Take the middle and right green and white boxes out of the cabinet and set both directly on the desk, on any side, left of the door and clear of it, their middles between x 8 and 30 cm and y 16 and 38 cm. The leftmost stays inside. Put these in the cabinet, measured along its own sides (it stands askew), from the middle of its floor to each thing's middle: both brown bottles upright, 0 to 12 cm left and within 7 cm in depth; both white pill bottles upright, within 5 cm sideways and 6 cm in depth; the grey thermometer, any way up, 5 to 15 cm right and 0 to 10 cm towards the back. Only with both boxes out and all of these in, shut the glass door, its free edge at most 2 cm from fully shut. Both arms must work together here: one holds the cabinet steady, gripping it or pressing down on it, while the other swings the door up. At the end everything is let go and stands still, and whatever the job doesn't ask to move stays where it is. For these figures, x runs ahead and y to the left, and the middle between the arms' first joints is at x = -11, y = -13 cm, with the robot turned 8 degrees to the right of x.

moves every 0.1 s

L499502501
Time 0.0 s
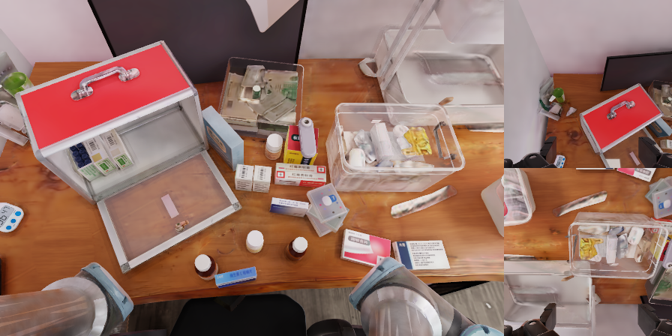C563 R607586329501587549400502498088 L387517326501590545600497503087

L497506505
L494514510
L491524517500499500500
L489536524
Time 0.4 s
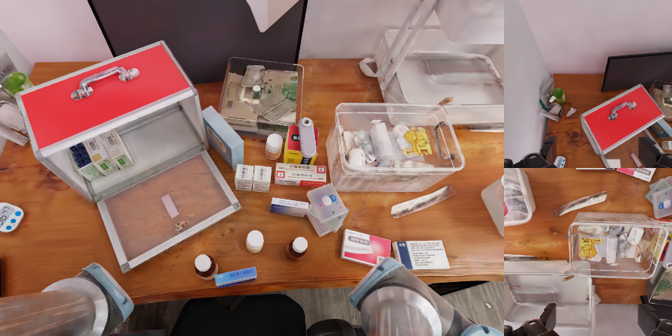C563 R607586329501587549400502498088 L386520328501590544600497503087

L488549530499498501500
L488562535
L490575538500497501500
L494588539500497501500
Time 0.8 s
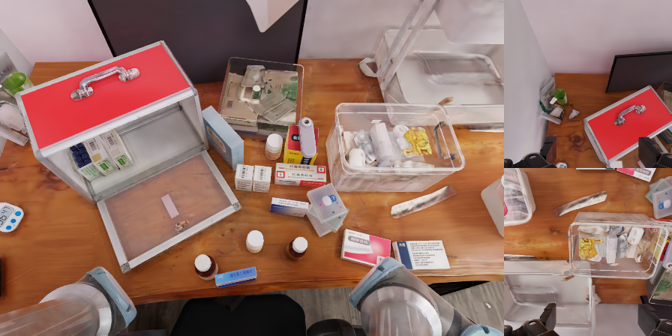C563 R607586329501587549400502498088 L383534336500590544600498505087

L499600538500496502500
L505610535500496502500
L512619530501496502500
L519625524501496501500
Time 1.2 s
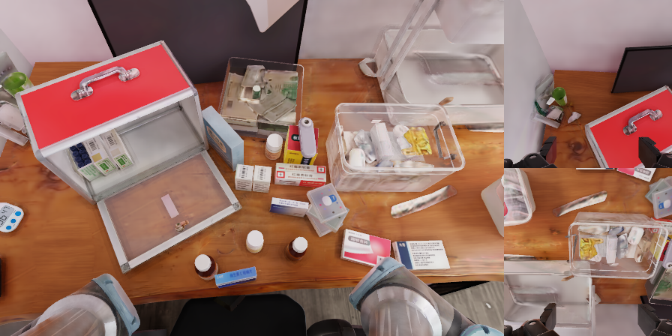C563 R607586329501587549400502498088 L383559345497590544600499508087

L525628516501496501500
L521598509501497501500
L524597503501497501500
L527596497502497501500
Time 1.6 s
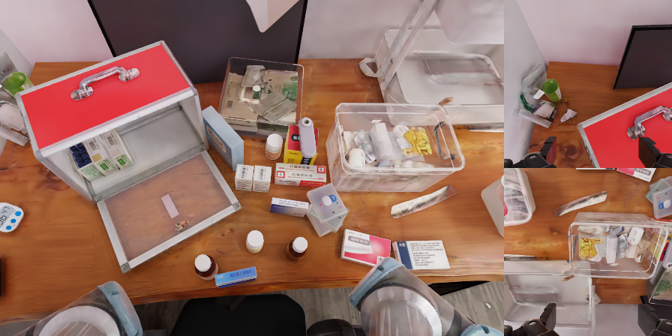C563 R607586329501587549400502498088 L389586348495589544599500511087

L530600492502497501500
L533600487502497501500
L532594483502498500500
L530582481
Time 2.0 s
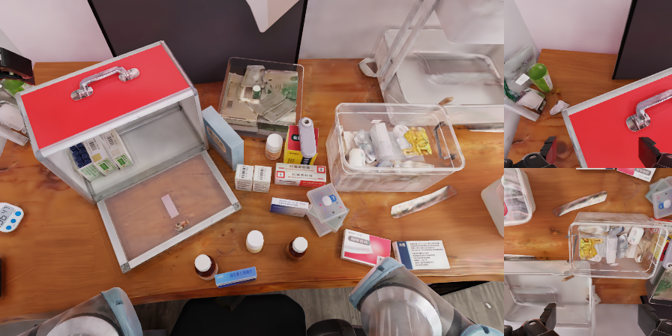C563 R607586329501587549400502498088 L396609346494589546599500513087

L525567482501498500500
L519549486
L512531490
L507518494
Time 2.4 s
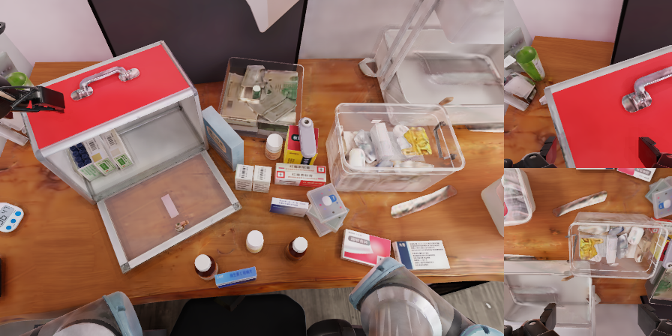C563 R607586329501587549400502498088 L401622342493588546599500514087

L504509497
L502504498
L501502499
hold
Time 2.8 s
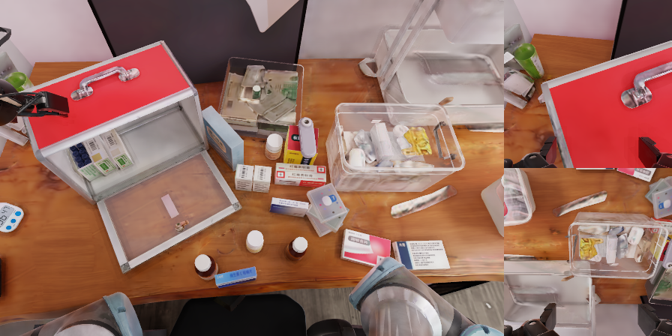C563 R607586329501587549400502498088 L401624342493588546599500515087

L500501500501500500460
L500501500500500500460
L500502500500500500460
L500502500
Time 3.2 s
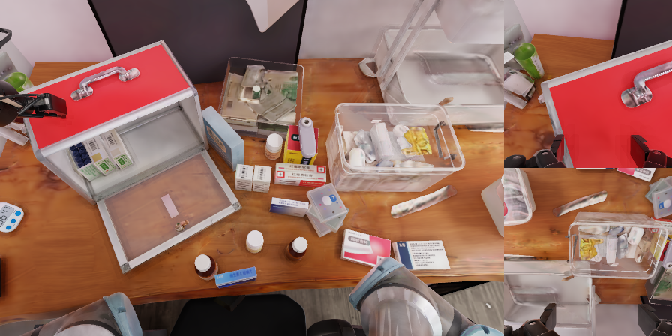C563 R607586329501587549400502498088 L401624342493588546599500515067

L500503500500500500460
L500503500500500500460
L500504500500500500460
L500504500500500500460
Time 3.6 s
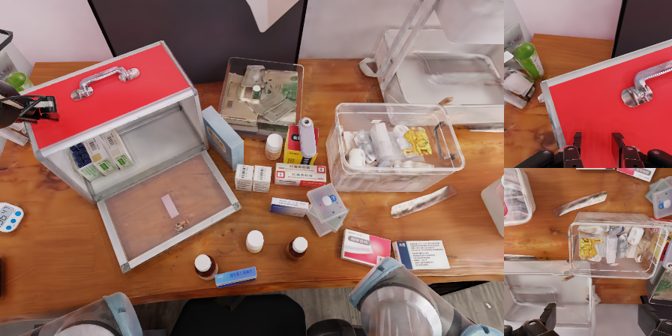C563 R607586329501587549400502498088 L401625342493588547599500515028

L500504500500500500464
L500504500500500500479
L500504500500500500491
L500504501500500500493
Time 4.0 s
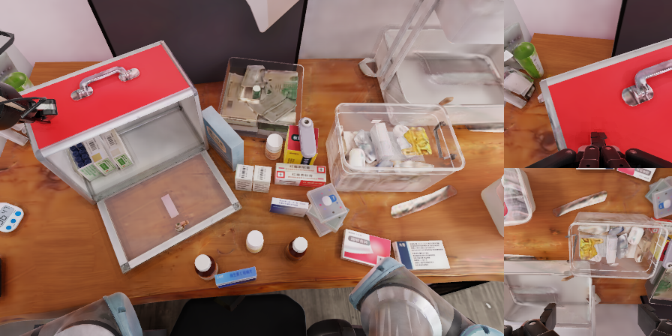C563 R607586329501587549400502498088 L401626341493588547599500515001

L500504501
L500504501
L500504500
L500504500
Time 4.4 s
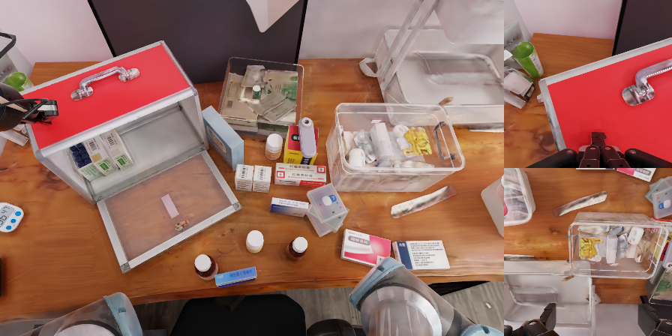C563 R607586329501587549400502498088 L402627342493588547599500515000

L500504500
L499504500
L500505500
L500500500
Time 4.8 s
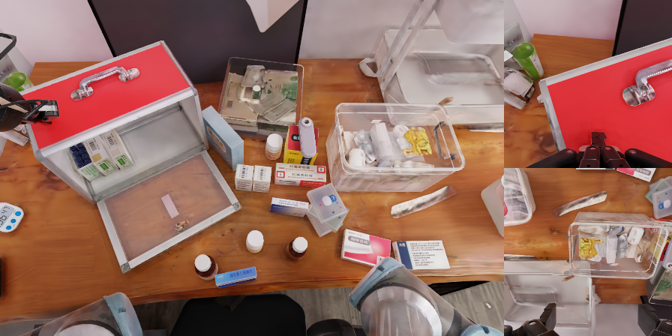C563 R607586329501587549400502498088 L401627342492588548599501515000

L500500500500500500500
L500499500
L500498500
L500497500
L500496500
L500496500
L500497501
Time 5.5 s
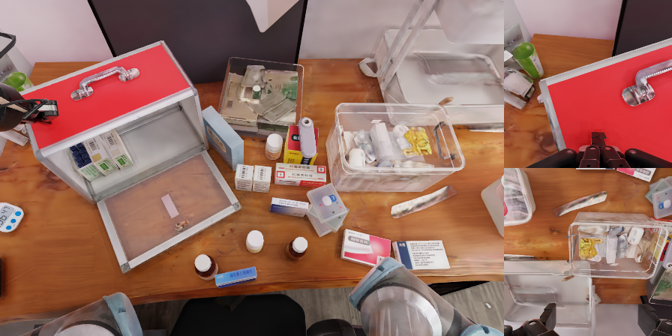C563 R607586329501587549400502498088 L401626342493588547599500515000

L500498501
hold
hold
hold
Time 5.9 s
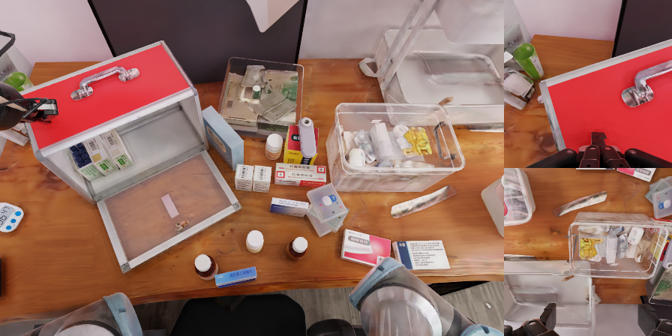C563 R607586329501587549400502498088 L401626342493588548599500515000

R500502502
R498508507499501500500
R496518516498502500500
R491530526497503499500
R483542537496504498500
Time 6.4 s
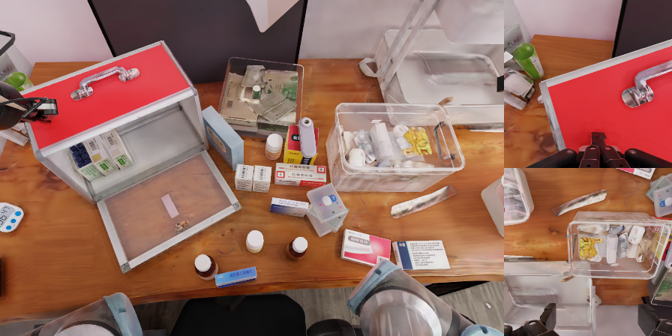C563 R606589332502588547400502499088 L401626342493588547599500515000

R472553546497505497500
R458564553498506497500
R442572556500507496500
R426578554502508496500
